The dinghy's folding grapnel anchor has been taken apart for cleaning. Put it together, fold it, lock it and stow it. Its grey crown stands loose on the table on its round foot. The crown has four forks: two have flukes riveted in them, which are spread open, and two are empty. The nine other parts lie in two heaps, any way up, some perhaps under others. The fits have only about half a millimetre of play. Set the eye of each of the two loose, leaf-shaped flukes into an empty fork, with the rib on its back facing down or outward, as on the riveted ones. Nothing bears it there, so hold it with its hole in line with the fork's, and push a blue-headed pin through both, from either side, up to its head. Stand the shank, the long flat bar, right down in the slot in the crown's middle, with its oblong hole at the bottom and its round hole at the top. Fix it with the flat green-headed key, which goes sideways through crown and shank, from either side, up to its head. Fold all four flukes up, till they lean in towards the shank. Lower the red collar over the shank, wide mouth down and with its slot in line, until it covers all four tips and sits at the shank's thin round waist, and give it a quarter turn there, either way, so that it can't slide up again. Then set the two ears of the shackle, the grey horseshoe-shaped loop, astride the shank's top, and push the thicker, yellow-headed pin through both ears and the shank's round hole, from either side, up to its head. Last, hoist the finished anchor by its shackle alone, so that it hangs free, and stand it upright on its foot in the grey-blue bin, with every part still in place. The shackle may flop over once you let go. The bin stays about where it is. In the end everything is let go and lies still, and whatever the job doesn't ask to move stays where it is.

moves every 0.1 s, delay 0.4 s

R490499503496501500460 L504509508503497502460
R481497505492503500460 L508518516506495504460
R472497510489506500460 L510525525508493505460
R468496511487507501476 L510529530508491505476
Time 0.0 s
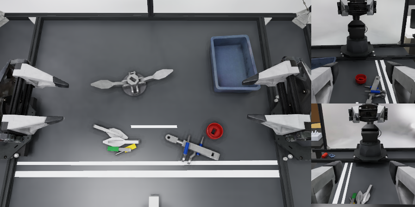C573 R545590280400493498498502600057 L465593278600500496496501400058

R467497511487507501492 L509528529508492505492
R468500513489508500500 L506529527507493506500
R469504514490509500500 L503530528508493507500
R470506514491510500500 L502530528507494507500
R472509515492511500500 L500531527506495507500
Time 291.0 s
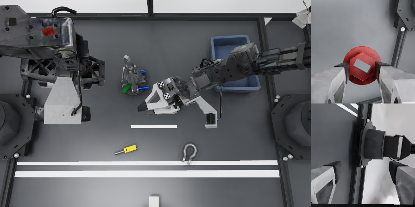C573 R496635284412525459477403489057 L453619295463593501407463492030

L530497514486500492490
L528499515488500492490
L531500520487501490490
L531500521487501490490
L526502523489500491490
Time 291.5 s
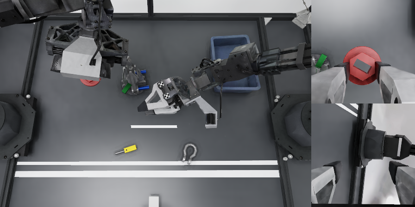C573 R496635284412525459477403489057 L469615301475593473403475503030

L523503520491500491490
L520503516493500492490
L517503513494500493490
L514502511495500494490
L513501508496500495490
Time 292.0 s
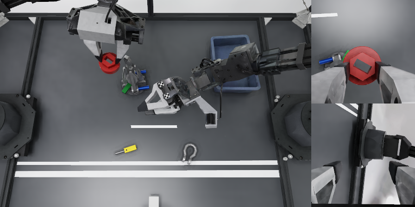C573 R496635284412525459477403489057 L478615309485591460401486507030

L510502506496500496490
L509504506497501496490
L508505505497501496490
L508506506497500496490
L509506506497500496490
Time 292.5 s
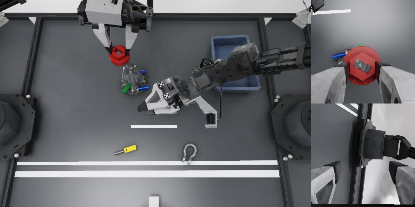C573 R496635284412525459477403489057 L483616315491589455400493507030

L508503504498500497490
L506501502498500498490
L505500500498500498490
L505500500498500497490
L505500499
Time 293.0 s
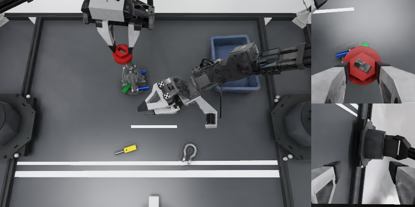C573 R496635284412525459477403489057 L484619317492588453400495507030

L504499500
L503501500
L502500500
hold
hold
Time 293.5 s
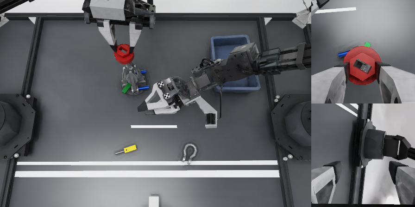C573 R496635284412525459477403489057 L485619317493588453400496507030

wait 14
L500505500501500499490
L501508500502500498490
L499509501503499498490
L498508499
L497503498502500499490
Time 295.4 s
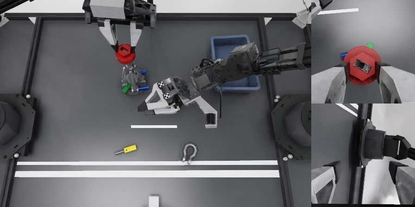C573 R496635284412525459477403489057 L486619317495588452400499508030

L497502497
L496502497
L497500497
L497499498
L497499497
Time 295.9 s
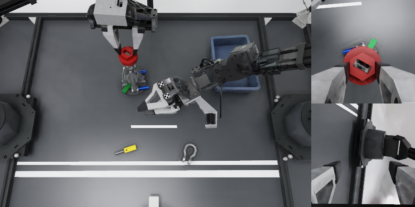C573 R496635284412525459477403489057 L487624318497589454400500507030

L497500496
L496500498
L497499497
L498499498
L498499499
hold
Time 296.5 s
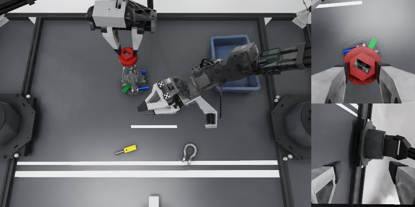C573 R496635284412525459477403489057 L487624318498589454400501507030

hold
hold
hold
L501499498
L501500498
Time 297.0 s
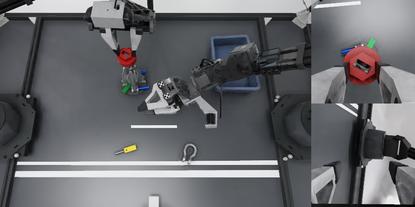C573 R496635284412525459477403489057 L486624318498589455400501507030

L501502498
L501504498
L501505499
L500507499
L501509498
L500500500500500500490
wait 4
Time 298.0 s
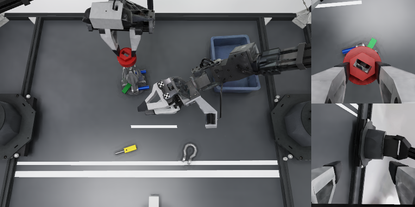C573 R496635284412525459477403489057 L486624317499589455400502506030

L501500500
hold
L501497500
L502496500499500499490
L502496499
L502497500
L501498500
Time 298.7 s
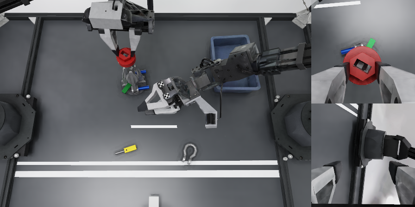C573 R496635284412525459477403489057 L485624317498589455400501507030

hold
hold
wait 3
L500502501
L501504500
L500504500
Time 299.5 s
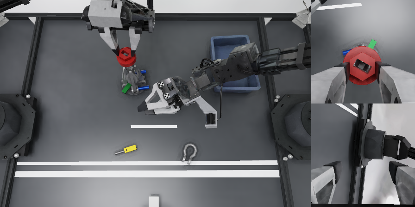C573 R496635284412525459477403489057 L486623317499589455400502507030

L500504501
L499504500
L499503500
L499504500
L499503499
L499503499
L499503499
L499503500
L499503500
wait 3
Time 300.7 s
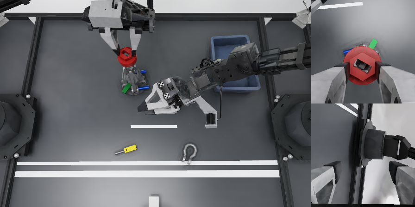C573 R496635284412525459477403489057 L486623317499589455400502507030

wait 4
L500501500
L500502501
L500504501
L500504500
L500505500
L500505500
L499506500
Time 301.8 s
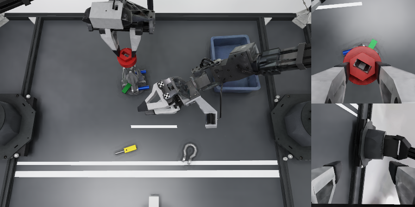C573 R496635284412525459477403489057 L486624317499589455400502507030

L499507501
L499506501
L499506501
L499507501
L500505501
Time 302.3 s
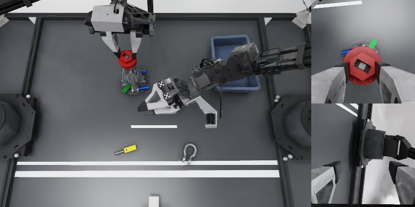C573 R496635284412525459477403489057 L486627317499589454400502507030

L500505501
L500507501
L500505501
L500506500
L500507501
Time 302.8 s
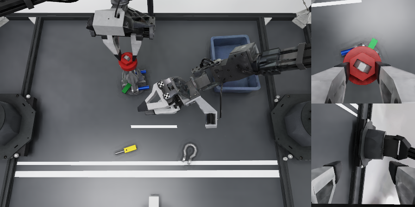C573 R496635284412525459477403489057 L486630317499589455400502507030

L500505500
L499506501
L500507500
L499506501
L500505500
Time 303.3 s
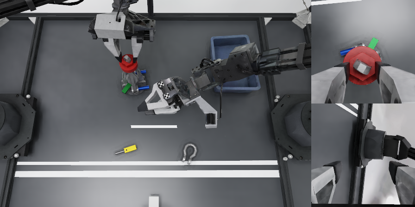C573 R496635284412525459477403489057 L486633317499589455400502507030

L499507500
L500506501
L500506501
L499507501
L500505500
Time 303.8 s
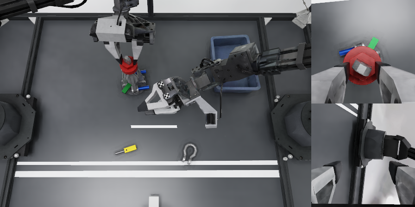C573 R496635284412525459477403489057 L486635317499589455400502507030

L500504501
L500504501
L500502500
L500501499
L500500500
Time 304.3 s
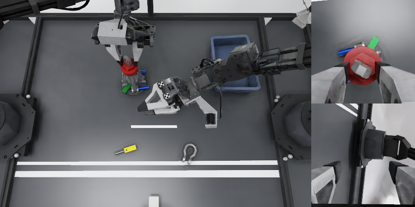C573 R496635284412525459477403489057 L486638317499589455400502507030

L500500500
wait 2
L501500500500496500490
L501500501501491501490
L500500501501485501490
L500500500501482501490
L500500499500480501490
L501501499500480500490
L501500499500480500490
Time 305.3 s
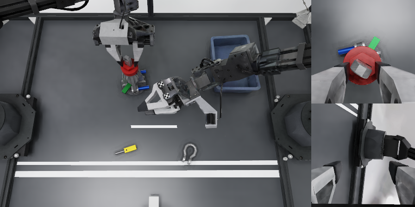C573 R496635284412525459477403489057 L486638318502589455400501498030

L501500499500480499490
L500500499500479500490
L500500499500479500490
L501501499500479500490
L501501499500479499490
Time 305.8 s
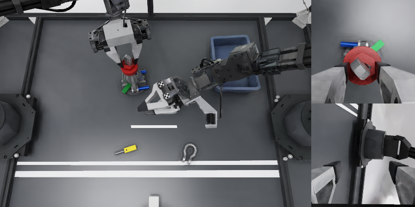C573 R496635284412525459477403489057 L486638318513589457405500470030

L500500500500479499490
L500500500500479499490
L500500500500479500490
L501501499501480500490
L501500499501480499490
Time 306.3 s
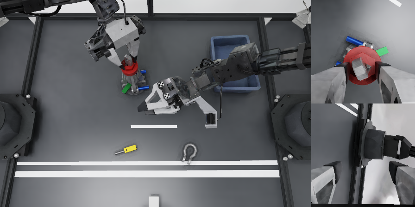C573 R496635284412525459477403489057 L487638318526589463419500441030

L500501500501480500490
L499500501501480500490
L499500501501480500490
L499501502501479500490
L500500503501479499490
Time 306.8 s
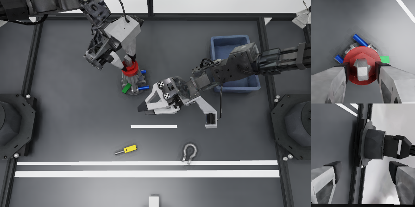C573 R496635284412525459477403489057 L487638318537589473442499418030

L499500502501480499490
L499501502501480500490
L499500502501483500490
L499501502501487500490
L499501502501493500490
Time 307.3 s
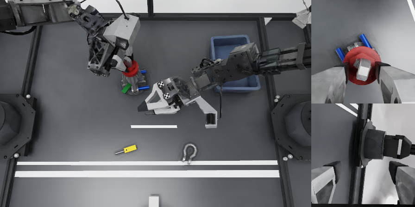C573 R496635284412525459477403489057 L487638318543589486471499404030

L499501502501497500490
L499501501
L499500502
hold
L498502501
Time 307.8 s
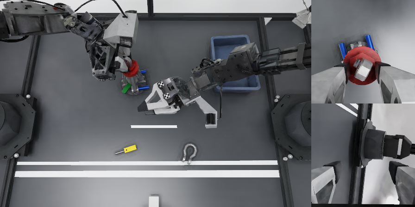C573 R496635284412525459477403489057 L487638318545589495491499400030

hold
hold
hold
hold
hold
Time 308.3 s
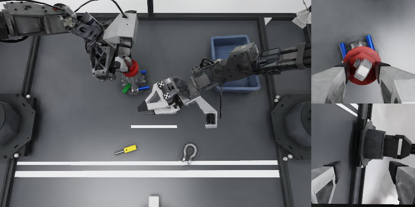C573 R496635284412525459477403489057 L487638318546589496492500400030

R504495498504497501500 L499501500500500501514
R508491496508495502500 L499501500500500501511
R514482495512492505500 L499501502500499500509
R518479494516490506500 L501498504
R521478494518490507500 L496496503499498499500
R522480493519490507500 L490493502
R523483493519490506500 L478487500
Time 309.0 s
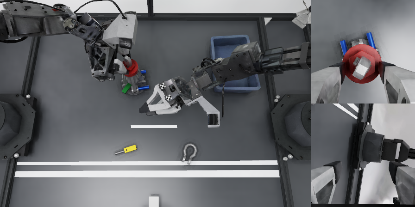C573 R498633283414527456480404481057 L486639319544589497492500400040

R523485495519490506500 L471481496499499499500
R521488497517491505500 L469481485498500500500
R519491497515492504500 L471485477497501502500
R517493498514493503500 L474488474496500502500
R516494499514494503500 L475491472495499503500
